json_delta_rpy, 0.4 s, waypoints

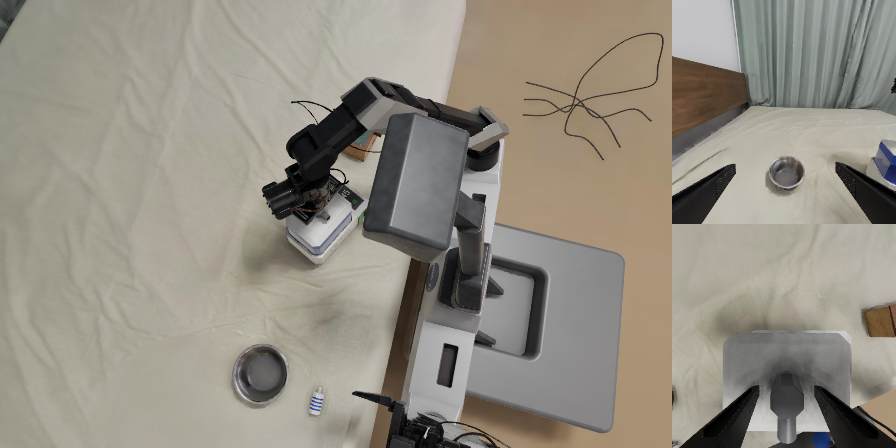R 322 -67 199, 0 0 -100, -42 -91 0, 51. L 143 332 289, 96 0 -29, 1 -100 4, 94. Camera 207 206 1051, 7 -28 -96, -97 -26 0

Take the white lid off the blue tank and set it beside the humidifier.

{"right": {"position": {"x": 1.2, "y": -0.1, "z": -0.5}, "rotation": {"roll": 0.0, "pitch": -0.1, "yaw": 0.0}, "grip": 0.34}}
